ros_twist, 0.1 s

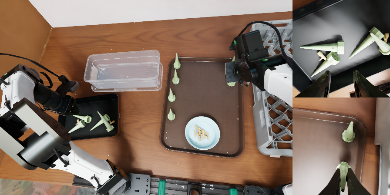R 406 -135 109, 49 5 -87, 9 -100 -1, 8. L 235 459 113, -3 -17 -99, -20 -97 17, 28. Camera 40 24 754, 37 22 -91, 10 -98 -19

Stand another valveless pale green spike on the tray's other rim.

right_twist: {linear: {x: 0.000, y: 0.000, z: 0.000}, angular: {x: 0.00, y: 0.00, z: 0.00}}
right_gripper: {position: 0.003}
left_twist: {linear: {x: 0.001, y: -0.002, z: -0.003}, angular: {x: 0.00, y: 0.00, z: 0.00}}
left_gripper: {position: 0.028}
